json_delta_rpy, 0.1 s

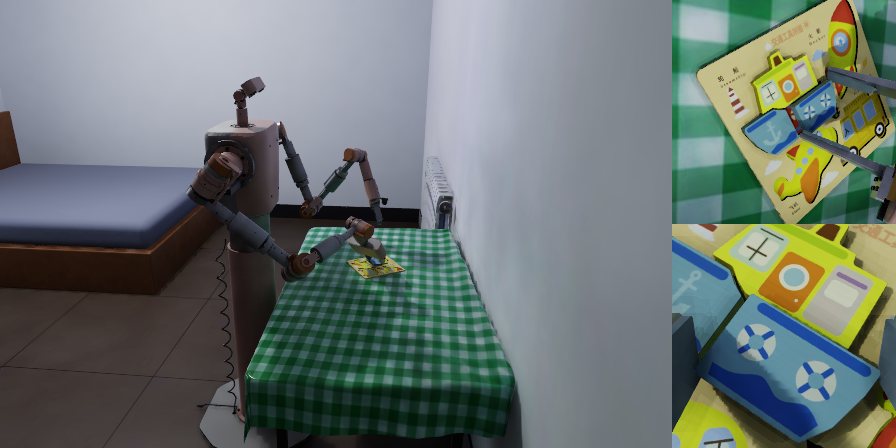R 484 102 28, 31 60 -74, 88 -48 -3, 56. L 492 225 155, 30 -49 -82, -1 -86 51, 78. Camera 513 -1776 863, -10 93 -34, 99 10 0

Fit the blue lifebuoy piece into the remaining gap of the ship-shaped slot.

{"right": {"position": {"x": -0.1, "y": -0.2, "z": -1.4}, "grip": 0.66}}
